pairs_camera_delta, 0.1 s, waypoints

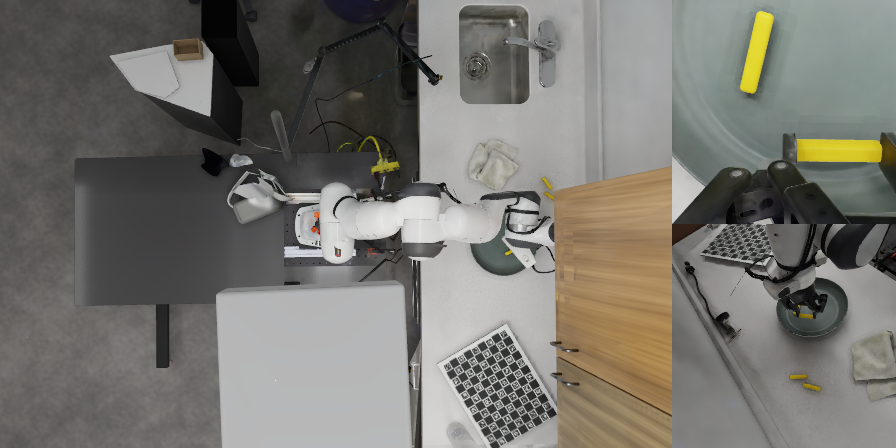R 659 31 1958, -2 2 100, -65 -76 0, 52. Camera 2010, 1 -2 -100

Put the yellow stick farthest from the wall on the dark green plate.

position x=-15 y=+5 z=+34 rotation rx=-0.3 ry=+0.4 rz=-4.9 grip=-40
